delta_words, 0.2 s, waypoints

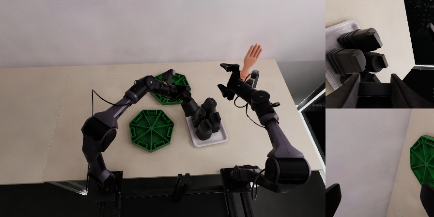R 260 681 564, -42 35 84, 6 93 -36, 97. L 100 756 511, 77 62 16, 63 -73 -27, 39. Camera 1010, -1 86 50, 100 1 0

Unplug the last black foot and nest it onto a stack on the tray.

R right 17 up 3 away 2 tipaway 1 cw 3 tipright 3 open 1 L right 23 up 4 near 7 tipaway 10 cw 6 tipleft 5 close 12
